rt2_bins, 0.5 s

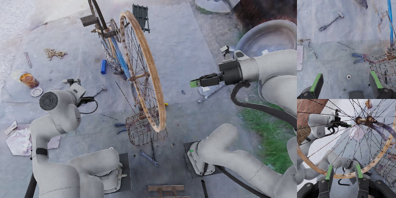R 208 -171 923, 14 90 -41, 61 -41 -68, 48. L 348 381 658, 45 -1 -89, 0 -100 0, 91. Camera -103 66 1447, 46 -7 -89, -16 -99 0

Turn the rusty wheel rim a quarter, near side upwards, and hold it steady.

0 110 171 166 179 116 173 120 128 128 128 128 128 128 0
